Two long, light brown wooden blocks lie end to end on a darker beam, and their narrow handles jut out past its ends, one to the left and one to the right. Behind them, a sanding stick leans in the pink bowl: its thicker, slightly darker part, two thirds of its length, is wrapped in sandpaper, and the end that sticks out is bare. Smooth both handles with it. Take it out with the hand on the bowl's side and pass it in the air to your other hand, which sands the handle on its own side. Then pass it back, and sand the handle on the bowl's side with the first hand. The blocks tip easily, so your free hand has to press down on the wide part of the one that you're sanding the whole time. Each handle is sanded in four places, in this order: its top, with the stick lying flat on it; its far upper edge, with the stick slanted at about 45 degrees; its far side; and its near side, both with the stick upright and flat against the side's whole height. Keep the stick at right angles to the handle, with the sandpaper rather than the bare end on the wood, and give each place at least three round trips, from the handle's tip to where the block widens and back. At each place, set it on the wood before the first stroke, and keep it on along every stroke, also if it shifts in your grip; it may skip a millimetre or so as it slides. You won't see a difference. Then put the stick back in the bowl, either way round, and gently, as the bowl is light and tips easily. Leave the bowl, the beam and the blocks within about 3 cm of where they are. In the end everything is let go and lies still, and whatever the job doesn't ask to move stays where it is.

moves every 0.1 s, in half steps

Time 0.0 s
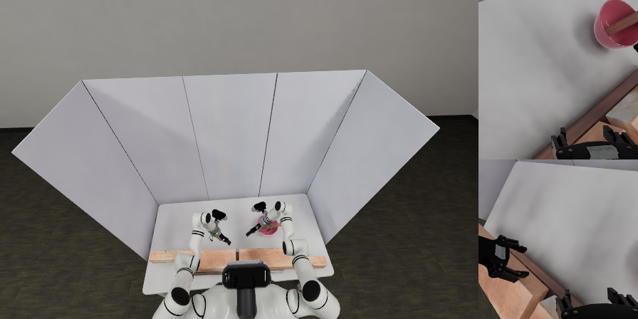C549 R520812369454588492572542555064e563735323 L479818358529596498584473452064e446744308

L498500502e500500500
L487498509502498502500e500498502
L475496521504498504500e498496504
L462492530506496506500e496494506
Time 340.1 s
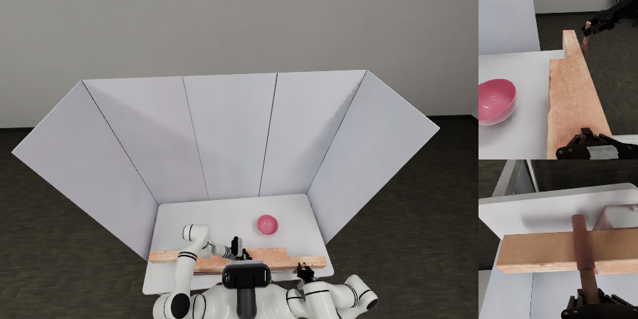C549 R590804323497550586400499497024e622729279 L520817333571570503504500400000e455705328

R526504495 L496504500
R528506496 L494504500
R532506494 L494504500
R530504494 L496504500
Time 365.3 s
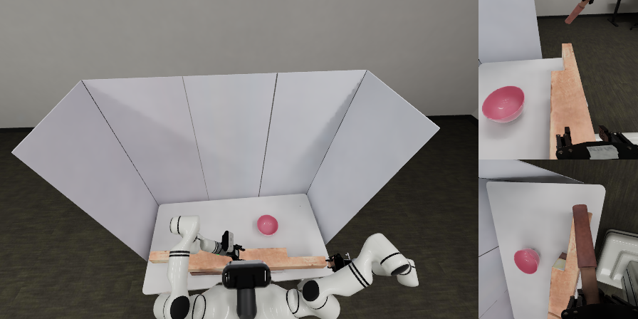C549 R612769315453584525516536408024e615661294 L508796332571570503504500400051e447684328

R493516516496496498490e497506516
R486530531490492497490e494516536
R473542553488486497490e487526555
R462554570486482495490e478532571
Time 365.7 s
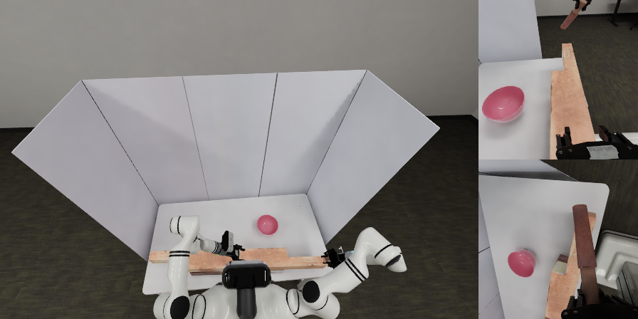C549 R609776323454587516522529407024e612664302 L508796332571570503504500400051e447684328

R447560585486478493490e465538582
R431562598489476489490e451540587
R410564609491476487490e435540589
R388560616495476488490e419540586
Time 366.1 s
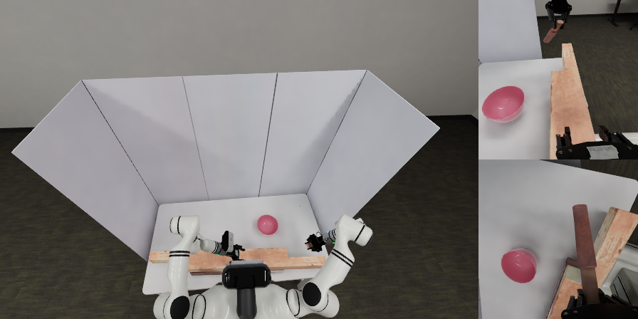C549 R594788345459591504535519408024e602672318 L508796332571570503504500400051e447684328

R368556613499476488490e404538579
R348550606503476488490e394536568
R335542593507478490490e389532554
R332536575508482492490e388528538
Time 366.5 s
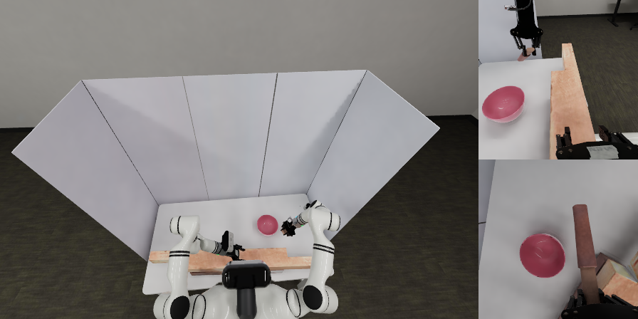C549 R564797367466594502547519414024e582679331 L508796332571570503504500400051e447684328

R335530555508484494490e394526526
R348522538508486496490e405522515
R373518521508490496490e422518506
R403514511506492498490e442514501
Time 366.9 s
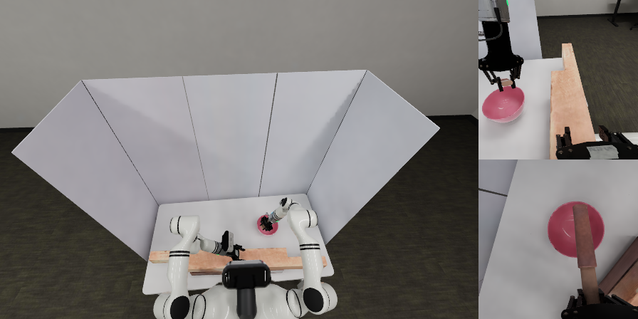C549 R538801374468595505553522418024e566683334 L508796332571570503504500400051e447684328

R444508503504494500490e464510500
R478504503e486504499
R494500500
hold
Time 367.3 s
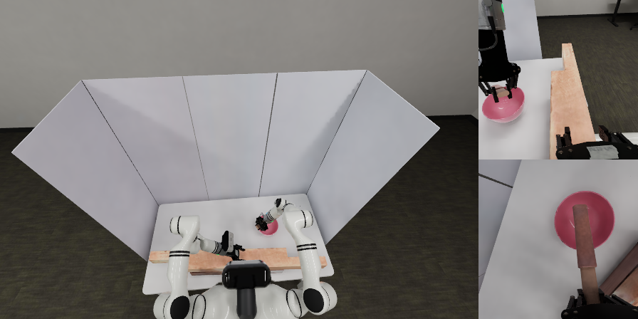C549 R531802375468595505555523420024e561684334 L508796332571570503504500400051e447684328

hold
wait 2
R498510498
R496522496
R498530492
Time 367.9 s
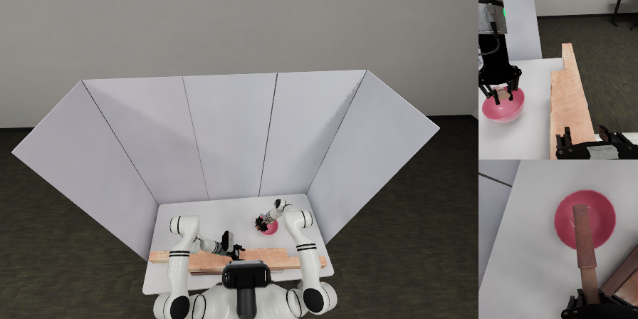C549 R530804374468595506555523420024e561685334 L508796332571570503504500400051e447684328

R496532494
R498530496
R498530494
R498530496
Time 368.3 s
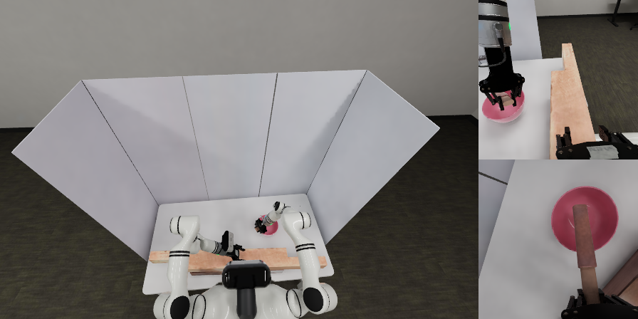C549 R530810374468595506555523420024e561690335 L508796332571570503504500400051e447684328

R498532496498498500490
R498532498
R500532494
R502532494
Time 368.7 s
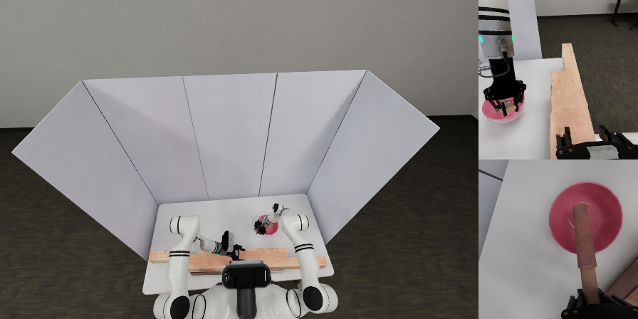C549 R529815374468595505555523420024e561696335 L508796332571570503504500400051e447684328

R502532498
R502530498
R504532494
R506532496
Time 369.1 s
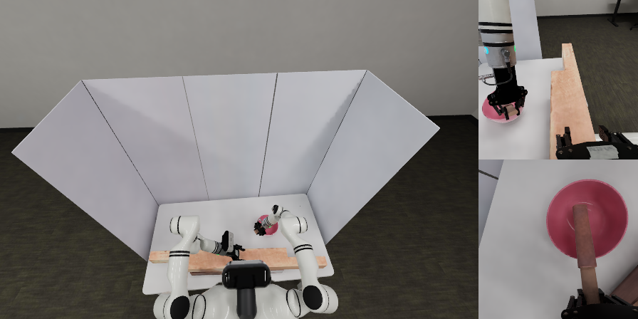C549 R530821374468595505555523420024e561702335 L508796332571570503504500400051e447684328

R506532498
R504524498
R502518494
R502514496
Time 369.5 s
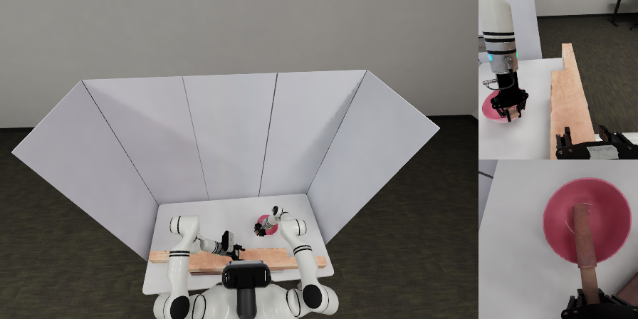C549 R530825375468595505555523420024e561706335 L508796332571570503504500400051e447684328

R504514498
R504512498
R502510496
R502506496
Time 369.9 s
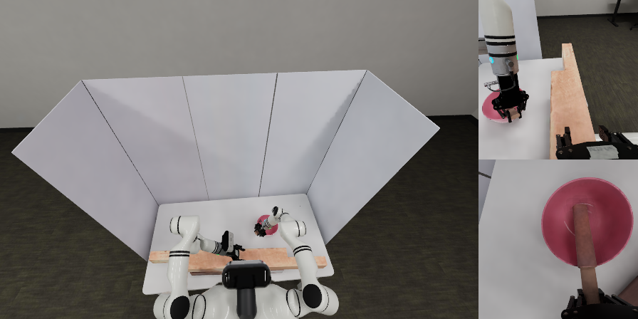C549 R531826375468595505555523420024e561709334 L508796332571570503504500400051e447684328

R502504498
R502502498500500500514
R502502498500500500506
hold
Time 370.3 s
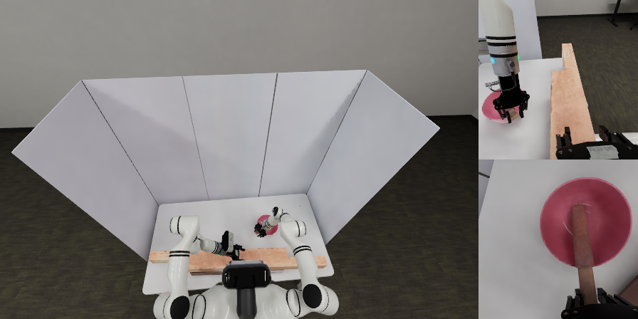C549 R531827375468595505556523420030e561709334 L508796332571570503504500400051e447684328

hold
hold
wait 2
R500500500500500500509
R500500500500500500509
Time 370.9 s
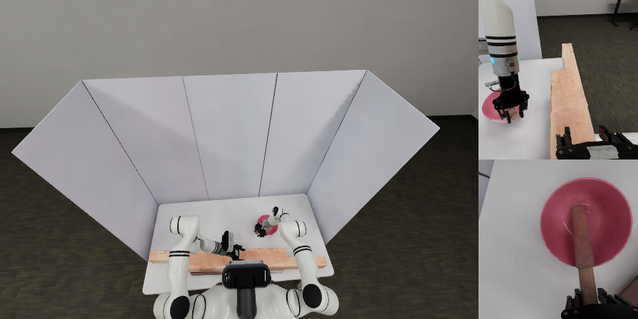C549 R531827375468595505556523420034e561709334 L508796332571570503504500400051e447684328

R500500500500500500506
hold
hold
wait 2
R500500500500500500513
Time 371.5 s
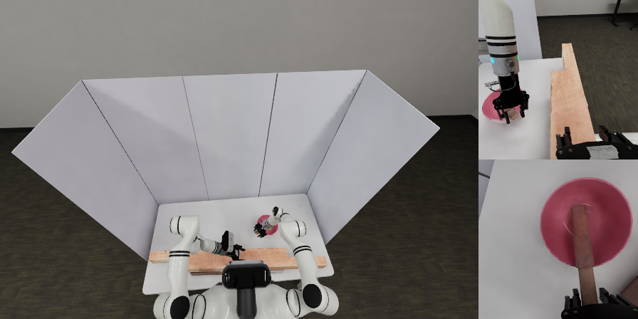C549 R531827375468595505556523420040e561709334 L508796332571570503504500400051e447684328

R500500500500500500513
R500500500500500500508
hold
hold
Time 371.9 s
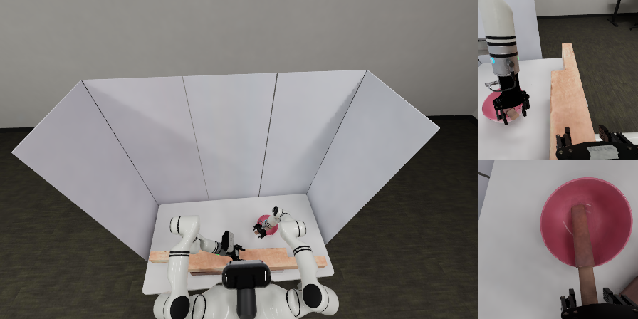C549 R531827375468595505556523420050e561709334 L508796332571570503504500400051e447684328

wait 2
R504490498
R506478498
R508470504
R508468506
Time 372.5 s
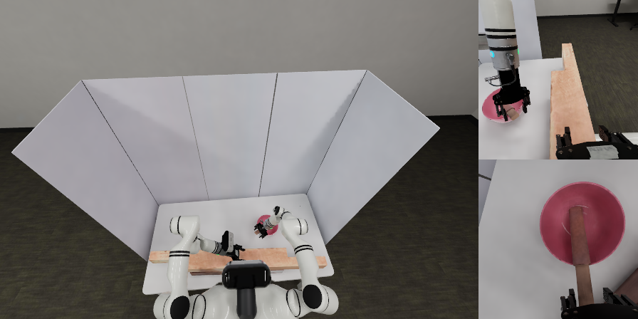C549 R533823374468595504556523420050e562704335 L508796332571570503504500400051e447684328

R508470502
R506470502
R508470504
R508468504
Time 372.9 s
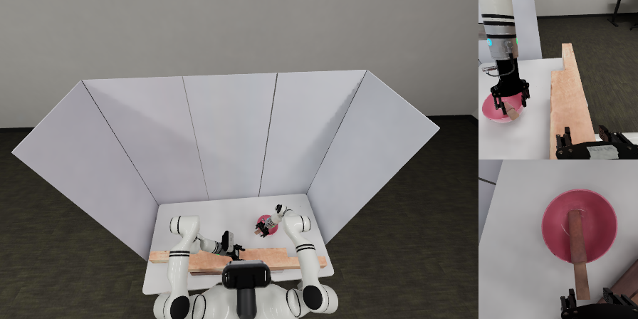C549 R534818374468595505555523420050e564698336 L508796332571570503504500400051e447684328

R508470502
R506470502
R508470502
R508470502
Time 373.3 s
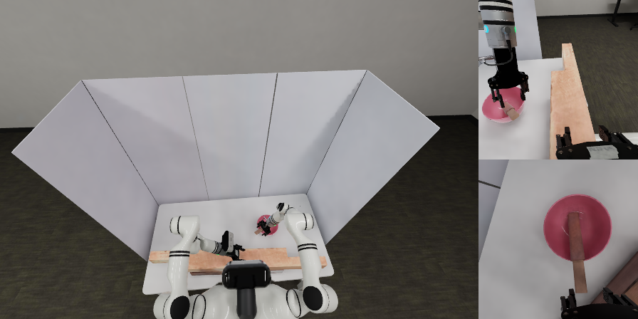C549 R536812373468595505555523420050e565693336 L508796332571570503504500400051e447684328

R506482502
R502492502
hold
hold
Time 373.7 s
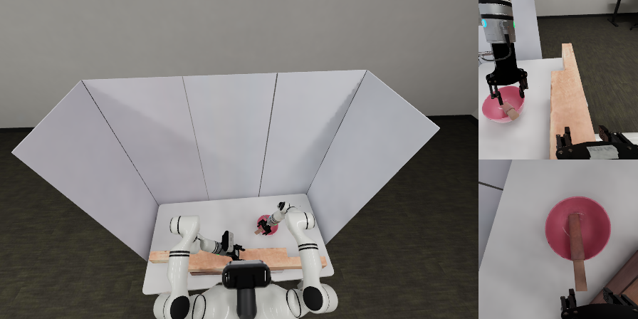C549 R536810374468595505555523420050e565691335 L508796332571570503504500400051e447684328

hold
hold
hold
hold
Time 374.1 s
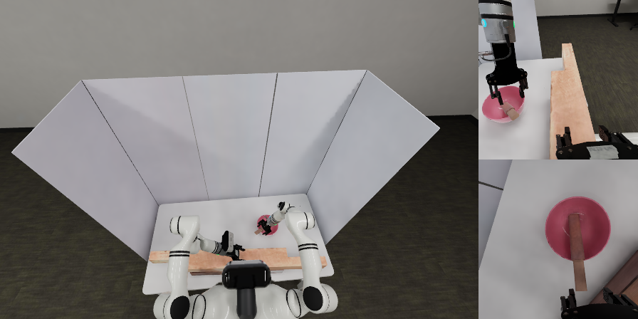C549 R536810374468595505555523420050e565691335 L508796332571570503504500400051e447684328

hold
hold
hold
hold
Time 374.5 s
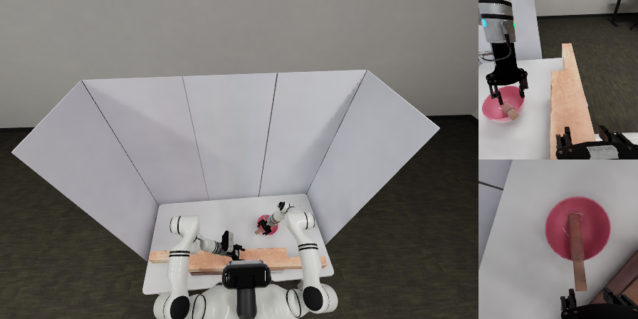C549 R536810374468595505555523420050e565691335 L508796332571570503504500400051e447684328

hold
hold
hold
hold
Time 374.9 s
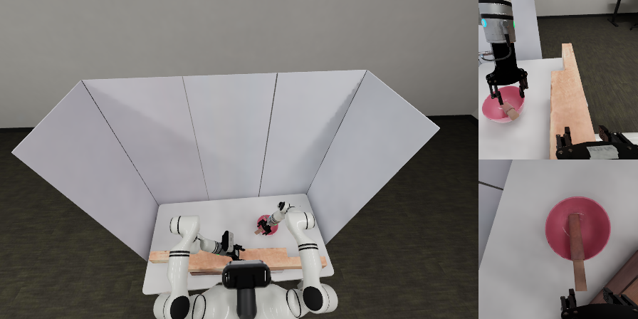C549 R536810374468595505556523420050e565691335 L508796332571570503504500400051e447684328

done
